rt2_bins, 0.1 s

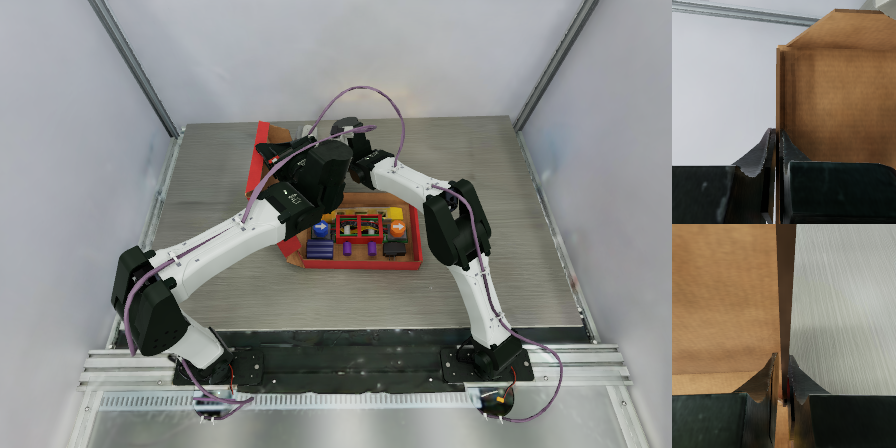R 446 135 132, 7 95 -30, 100 -8 1, 2. L 364 168 334, 86 50 -10, -1 -19 -98, 2. Camera -112 24 853, 50 1 -87, -1 -100 -2

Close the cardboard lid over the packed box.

0 128 128 128 128 128 128 255 128 128 128 128 128 128 255
